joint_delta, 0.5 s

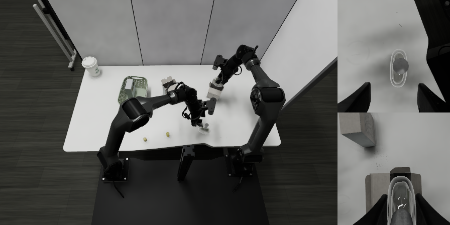R joints 4 112 -97 18 68 -68, 417 -240 173, 16 32 -93, 90 -44 1, 28. L joints -54 120 -93 -25 53 66, 201 -129 117, -16 -42 -89, -94 33 1, 51. Camera -197 49 934, 48 -1 -88, -3 -100 -1

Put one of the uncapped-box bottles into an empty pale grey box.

R500500500500500500489 L486505494495499510501
